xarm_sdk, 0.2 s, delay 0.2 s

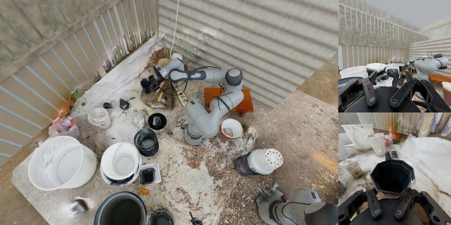R 17 -870 135, 76 -31 -57, -37 -93 0, 83. L 435 -70 426, -32 -94 10, -95 32 1, 88. Camera 416 -161 1224, -31 -34 -89, -74 67 0
right.set_servo_cartesian([17.1, -869.7, 134.7, -179.9, -54.9, -22.1])
right.set_gripper_position(803)
left.set_servo_cartesian([434.7, -70.2, 425.8, 3.2, -84.3, 68.0])
left.set_gripper_position(850)

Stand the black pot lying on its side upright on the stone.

right.set_servo_cartesian([0.8, -863.5, 148.0, -180.0, -54.9, -21.9])
right.set_gripper_position(850)
left.set_servo_cartesian([434.7, -70.2, 425.9, 3.2, -84.3, 68.0])
